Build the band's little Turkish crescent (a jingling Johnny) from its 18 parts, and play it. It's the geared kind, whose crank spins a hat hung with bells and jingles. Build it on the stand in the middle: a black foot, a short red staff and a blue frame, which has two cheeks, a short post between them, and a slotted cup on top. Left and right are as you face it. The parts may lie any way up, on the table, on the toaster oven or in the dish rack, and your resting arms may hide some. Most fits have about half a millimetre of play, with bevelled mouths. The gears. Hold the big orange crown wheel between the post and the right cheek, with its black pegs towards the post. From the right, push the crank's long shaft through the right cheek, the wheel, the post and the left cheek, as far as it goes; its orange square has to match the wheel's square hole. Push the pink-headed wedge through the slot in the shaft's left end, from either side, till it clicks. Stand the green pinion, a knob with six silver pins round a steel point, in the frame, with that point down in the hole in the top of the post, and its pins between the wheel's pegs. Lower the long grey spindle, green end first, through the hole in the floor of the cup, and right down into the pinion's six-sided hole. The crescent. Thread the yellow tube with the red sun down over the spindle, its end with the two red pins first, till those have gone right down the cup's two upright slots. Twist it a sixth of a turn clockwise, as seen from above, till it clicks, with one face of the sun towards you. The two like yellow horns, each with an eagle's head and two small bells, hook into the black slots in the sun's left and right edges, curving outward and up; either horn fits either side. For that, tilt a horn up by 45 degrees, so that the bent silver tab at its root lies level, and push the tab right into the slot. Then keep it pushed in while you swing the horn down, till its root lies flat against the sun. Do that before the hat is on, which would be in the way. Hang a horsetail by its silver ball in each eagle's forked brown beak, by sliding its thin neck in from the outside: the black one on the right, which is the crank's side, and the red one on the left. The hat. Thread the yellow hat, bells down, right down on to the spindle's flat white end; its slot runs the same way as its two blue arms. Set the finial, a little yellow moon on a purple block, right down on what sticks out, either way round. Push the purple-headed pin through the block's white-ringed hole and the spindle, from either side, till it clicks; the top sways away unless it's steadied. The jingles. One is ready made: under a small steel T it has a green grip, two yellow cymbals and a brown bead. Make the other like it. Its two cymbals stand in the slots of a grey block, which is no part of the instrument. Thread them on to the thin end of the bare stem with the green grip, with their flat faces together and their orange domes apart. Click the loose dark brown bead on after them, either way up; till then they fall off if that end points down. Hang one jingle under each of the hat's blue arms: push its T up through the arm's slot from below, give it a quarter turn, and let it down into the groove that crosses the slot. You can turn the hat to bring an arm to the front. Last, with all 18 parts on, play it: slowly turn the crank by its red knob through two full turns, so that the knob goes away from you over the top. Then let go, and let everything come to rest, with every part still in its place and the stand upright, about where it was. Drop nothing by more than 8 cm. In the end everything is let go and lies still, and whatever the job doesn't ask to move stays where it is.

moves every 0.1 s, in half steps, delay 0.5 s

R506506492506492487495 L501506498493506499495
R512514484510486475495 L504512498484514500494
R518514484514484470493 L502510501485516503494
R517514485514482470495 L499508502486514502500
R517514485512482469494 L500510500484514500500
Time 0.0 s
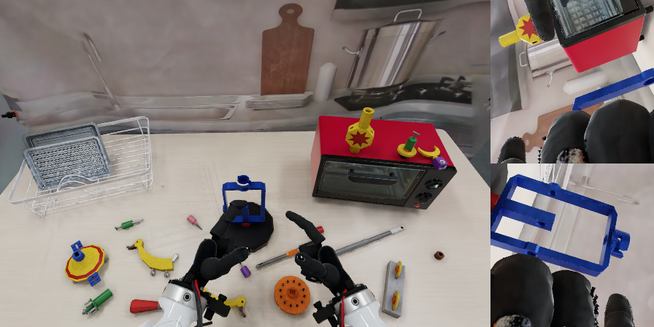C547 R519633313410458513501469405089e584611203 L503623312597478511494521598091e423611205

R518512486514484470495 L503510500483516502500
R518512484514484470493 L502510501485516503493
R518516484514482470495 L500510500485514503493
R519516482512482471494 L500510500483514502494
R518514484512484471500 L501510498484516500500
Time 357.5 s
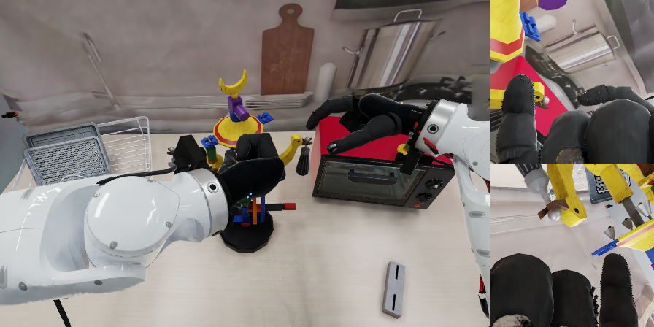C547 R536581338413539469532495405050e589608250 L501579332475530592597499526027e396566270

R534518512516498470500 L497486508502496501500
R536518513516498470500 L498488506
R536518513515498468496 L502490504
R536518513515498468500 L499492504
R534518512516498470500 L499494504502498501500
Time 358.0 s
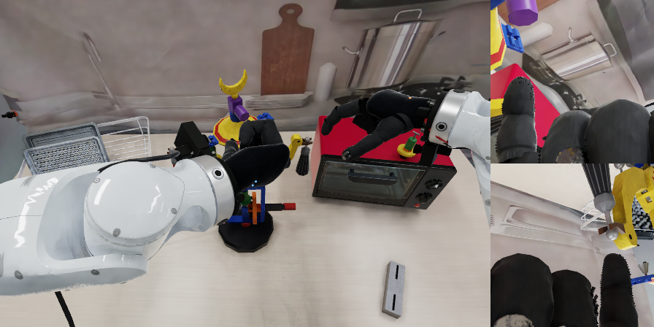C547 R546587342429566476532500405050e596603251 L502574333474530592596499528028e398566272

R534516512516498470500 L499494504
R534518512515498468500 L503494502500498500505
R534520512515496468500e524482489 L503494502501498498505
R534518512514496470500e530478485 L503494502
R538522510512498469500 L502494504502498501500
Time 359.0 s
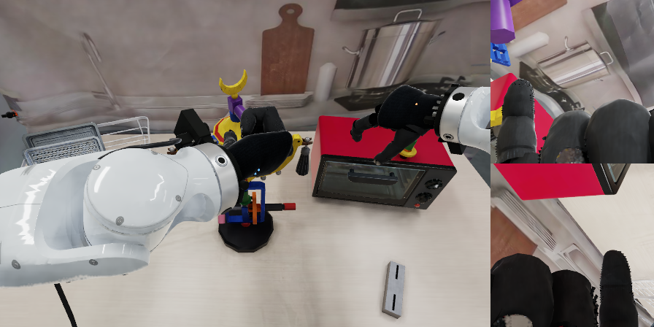C547 R565596349479598499538507408045e605595249 L502570334471528591595499531032e399565274

R534522509512496469495 L501492506
R534518509512496469500e529464482 L499492507500498500500
R534520509511496470500e534456483 L497492508501496498500
R537520509510496467500 L498492509503496500505
R534522509510496467500 L499496507502498501505e501486506
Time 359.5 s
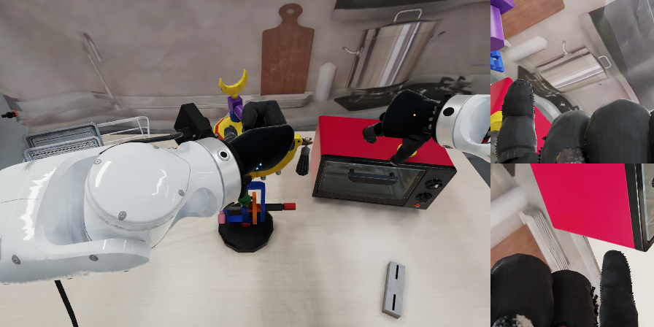C547 R574599353506599511542507410044e611590246 L502568334470527591595499532032e400565275

R518514504505496481500 L498498506e498484503
R515512504504498485500 L498500506
R524510509508498481500 L497502508
R523512506508498481500e511480493 L498502506
R513510500501500488500 L499502504
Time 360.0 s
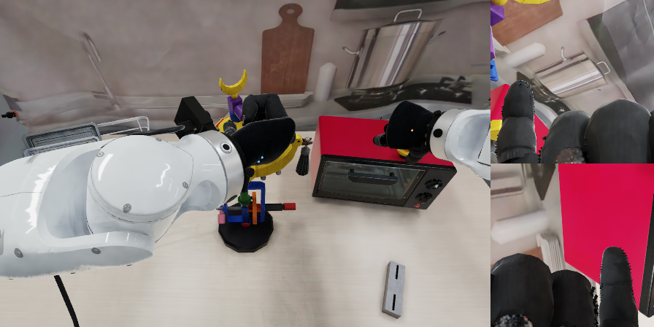C547 R585603357536590524547505412040e617583242 L502566336468526591594498534036e401564276

R508510499502500491500 L499502504
R509506505504500488500 L499502504
R510508503504500488500 L499500504
R510506503503500490500 L499502504
R513506503503500490500 L498502506500498500500
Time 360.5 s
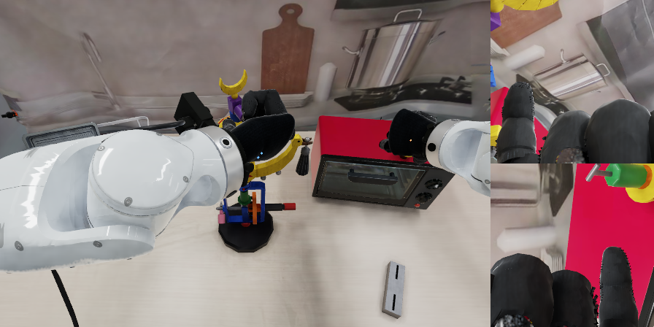C547 R590605358548583529549502413040e619580240 L502566337468526591594498534036e401563276

R512506504503500490500 L496502505
R506504502
hold
hold
hold
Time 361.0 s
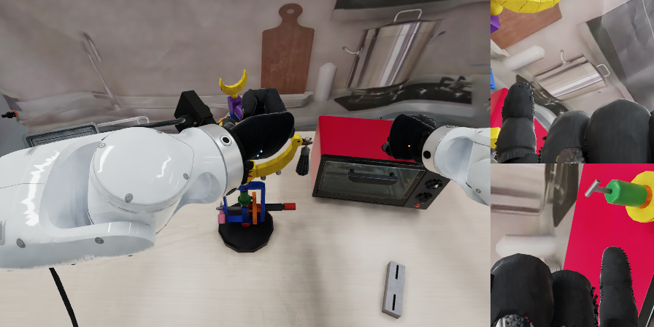C547 R592606359556577532549501413040e619579240 L501566338467526591594498534036e401562277

R505498504504486498500
R507500508509470495500
R513506506509468492500
R513510503506468492500
R513508506506468492500
R515506507508470493500
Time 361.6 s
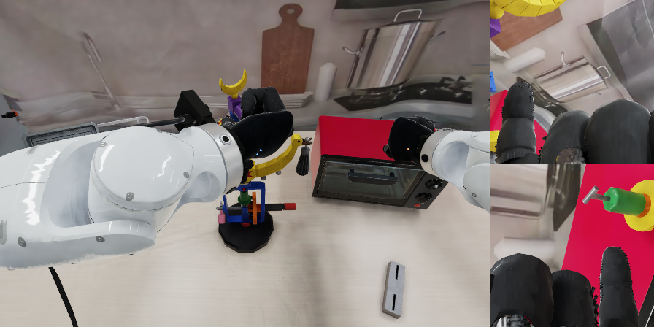C547 R592606360556575537553502415040e620577239 L501566338467526591594498534036e401562277

R512506507508470493500
R514504508508470493500
R514502508508468493500
R514502511509468495500
R514502511509470495500
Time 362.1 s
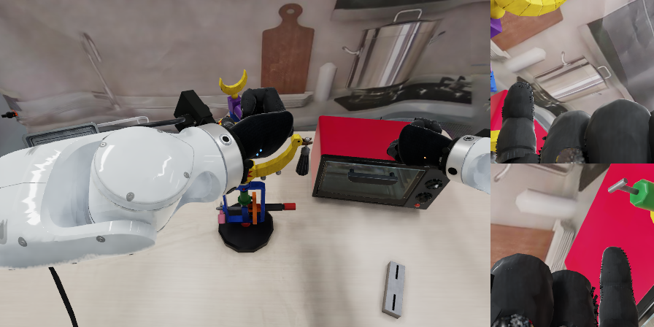C547 R594606362547568557575504434040e623570236 L501566338467526591594498534036e401562277

R514502511509470495500
R511500511509470495500
R511500511508470496500
R510504516508474496500
R512508520508478496500
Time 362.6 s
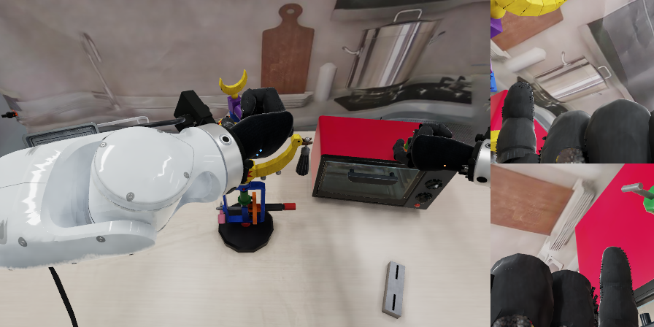C547 R596607364528559576593503463040e622571240 L501566338467526591594498534036e401562277

R508516519504488498500
R506518518
R502518514
R500514510500498500500
R499508507
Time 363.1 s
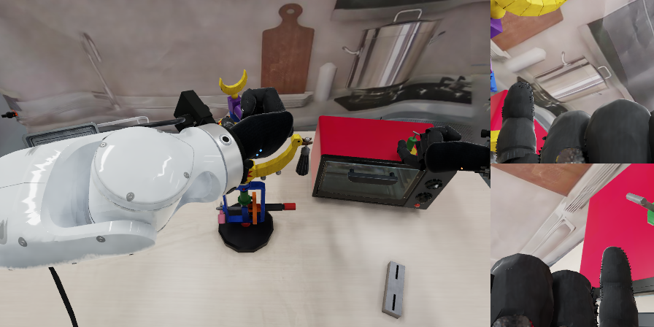C547 R598608366511552585599501487040e619576247 L501566338467526591594498534036e401562277

R499508507
R499510507e499492512
R499512507e499492512
R502512507
R502508504500500500461
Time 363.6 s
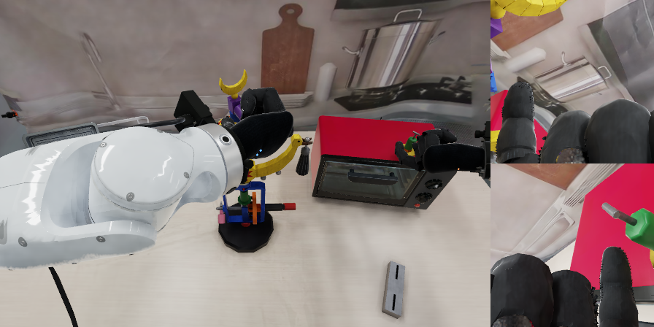C547 R599612369508551585600500491040e615578254 L501566338467526591594498534036e401562277

R499504502500500500461
R500500500500500500490
R499500502500500500491
R499500502500500500491
hold
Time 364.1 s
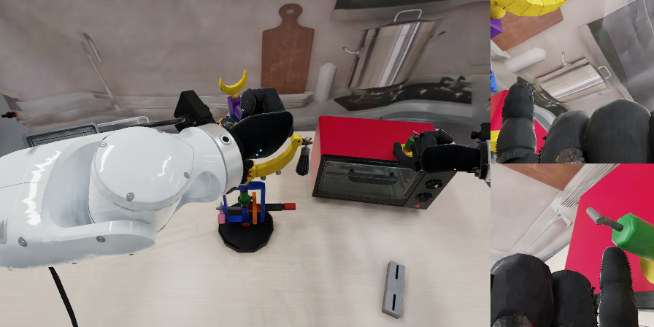C547 R599614371508551586600500491013e614578256 L501566338467526591594498534036e401563277

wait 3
R500478500 L506490492492494497500
R500456500 L510482485485490493500
R500436500 L513478490486490492500
R500432500 L510484500487490490500
R500454500 L504492508485490490500e519486518
R500476500 L500494513485488490500e513478516
R500492500 L490498528489490494500
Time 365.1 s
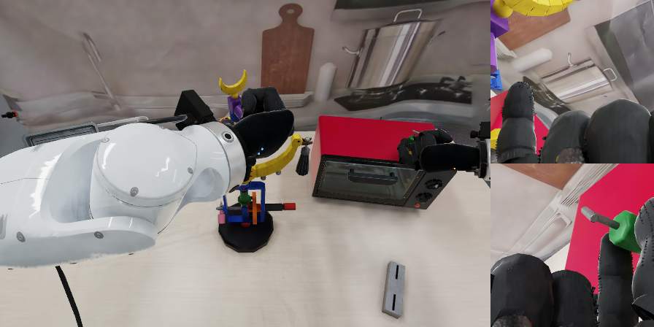C547 R599612371508552585600500491012e614577256 L501566337464531588593499538036e403563278

R502494501e504486501 L488508534491492495500
R503496500e506486499 L487506526495494496500
R506500499 L491508518
L491510518
L490512520
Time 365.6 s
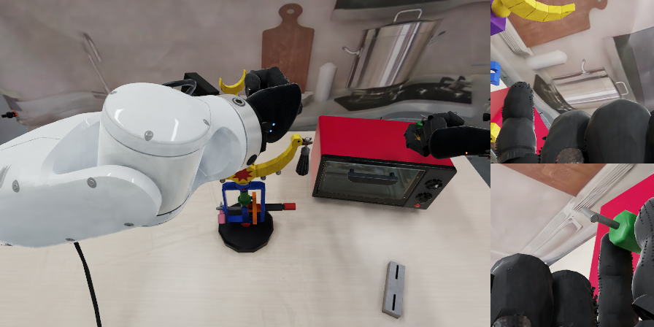C547 R599602371508552585600500491012e617574255 L502564338459545579588498547036e408562282

L490512515
L494508511e492490497
L497508508e494488498
L495504509
L494506511
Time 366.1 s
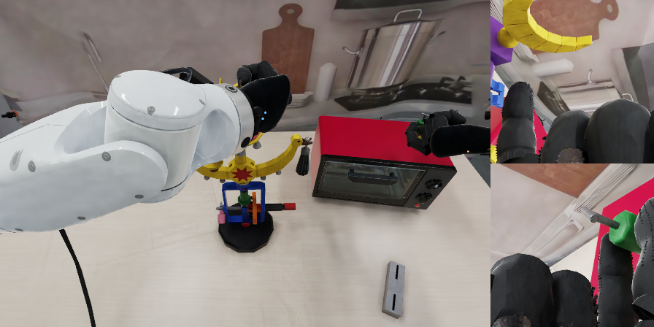C547 R599601371508551586600500491012e617572255 L499567345458548577587497550036e407562282

Re504488501 L494504511
Re504486501 L497504508
L498502503498500499463
L500500500498500499463
L501500498500500500488
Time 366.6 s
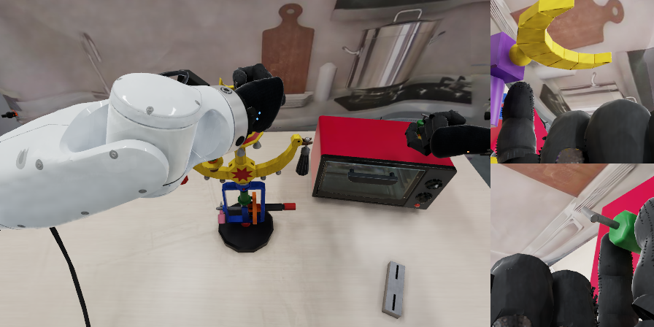C547 R599602371508551586600500491012e617572255 L498569347458549576587497550036e406561281

L503498500500500500488
L503498500500500500488
hold
hold
hold
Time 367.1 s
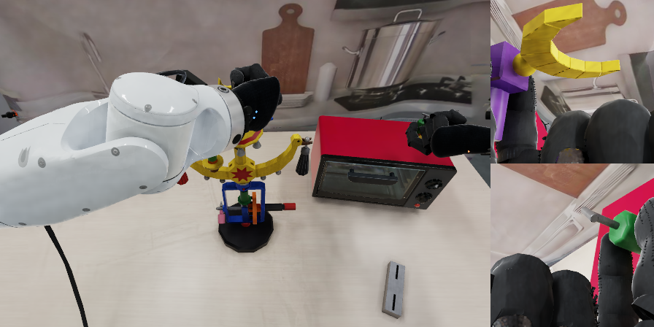C547 R599601371508551586600500491012e618571255 L497569349457549576587498550016e405561280

hold
L499500502500516500490
L499500502500530500490
L491500505500532500490
L493498505500534500490
